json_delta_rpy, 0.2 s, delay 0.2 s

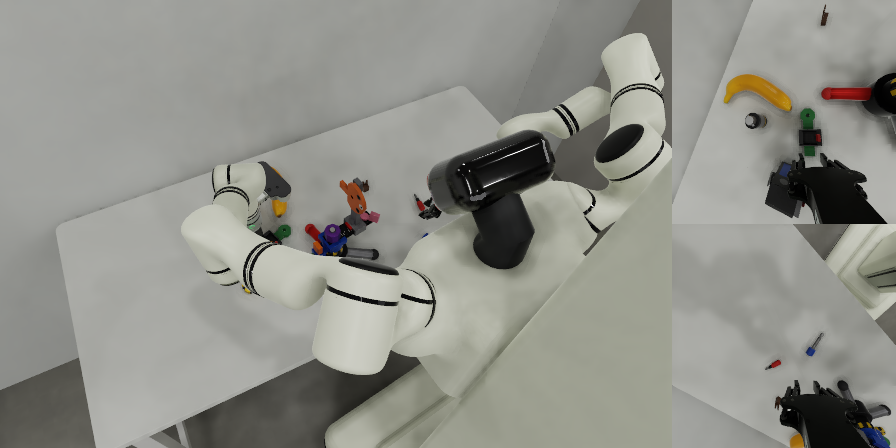R 302 -169 100, 37 22 -90, -59 80 -5, 29. L 441 218 49, 17 -7 -98, -95 -28 -15, 33. Camera -176 348 1035, 48 -27 -83, -49 -87 0

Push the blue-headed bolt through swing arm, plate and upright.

{"right": {"position": {"x": -6.7, "y": 1.6, "z": -5.3}, "rotation": {"roll": -0.5, "pitch": 2.8, "yaw": -7.6}}}
